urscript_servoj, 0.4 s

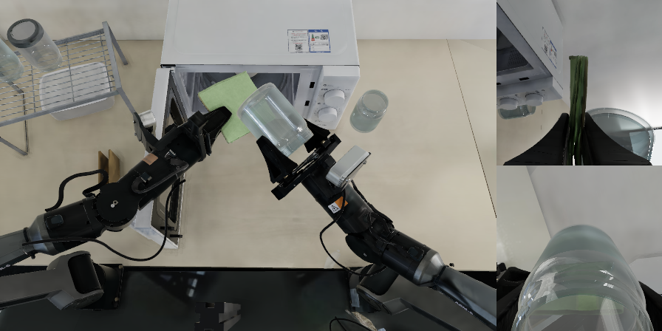R joints 46 50 -19 8 -43 12, 215 -91 367, 71 65 26, 70 -64 -32, 74. L joints -63 65 -47 -76 -21 -5, 249 7 360, 75 -64 -15, -5 -27 96, 7. Camera -47 -48 866, 38 2 -93, 1 -100 -2
servoj([0.8109, 0.8668, -0.3376, 0.1369, -0.7493, 0.2018]) # right
rq_move(64) # right
servoj([-1.0979, 1.1409, -0.8184, -1.3294, -0.3714, -0.0788]) # left
rq_move(236) # left

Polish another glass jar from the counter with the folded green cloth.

servoj([0.8377, 0.8585, -0.3362, 0.1500, -0.7458, 1.2477]) # right
rq_move(170) # right
servoj([-1.0979, 1.1409, -0.8184, -1.3332, -0.3714, -0.0719]) # left
rq_move(255) # left
